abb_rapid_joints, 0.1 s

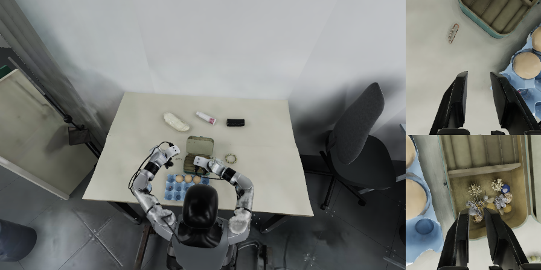R joints -89 -26 71 20 41 53 32, 358 8 50, 28 37 -89, 95 -23 20, 16. L joints -87 63 -64 24 -27 54 -65, 354 188 94, 20 -27 -94, -82 -58 0, 26. Camera -145 -5 1119, 56 3 -83, 7 -100 1
T_ROB_R: MoveAbsJ [-88.8,-26.3,71.4,19.8,41.3,53.0,31.7], vmax, fine, tool0;
T_ROB_R: g_MoveTo 16.1;
T_ROB_L: MoveAbsJ [-87.4,63.4,-63.8,23.9,-26.9,53.7,-64.6], vmax, fine, tool0;
T_ROB_L: g_MoveTo 25.8;

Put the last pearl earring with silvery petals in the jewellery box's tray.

T_ROB_R: MoveAbsJ [-86.8,-24.5,72.8,22.6,39.2,49.6,30.3], vmax, fine, tool0;
T_ROB_R: g_MoveTo 9.6;
